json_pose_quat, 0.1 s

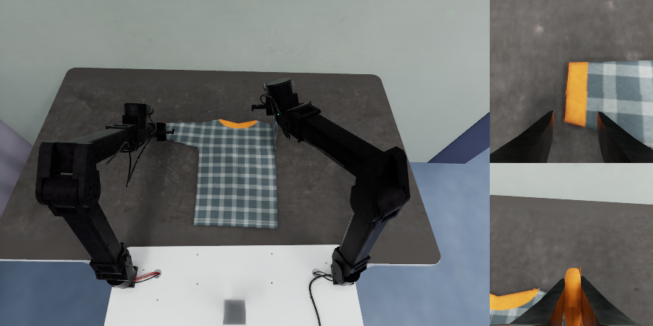R 491 -139 183, 81 -2 -58, 1 -100 4, 12. L 471 282 51, 63 -2 -77, -3 -100 0, 35. Camera -98 -17 832, 49 -2 -87, -1 -100 1
{"right": {"position": [0.491, -0.139, 0.183], "rotation": [0.017, 0.889, 0.012, 0.458], "gripper": 0.012}, "left": {"position": [0.471, 0.282, 0.051], "rotation": [0.003, 0.942, -0.013, 0.336], "gripper": 0.035}}

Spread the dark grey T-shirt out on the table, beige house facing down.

{"right": {"position": [0.490, -0.110, 0.177], "rotation": [0.065, 0.889, 0.029, 0.452], "gripper": 0.000}, "left": {"position": [0.466, 0.282, 0.056], "rotation": [0.003, 0.917, -0.012, 0.398], "gripper": 0.036}}
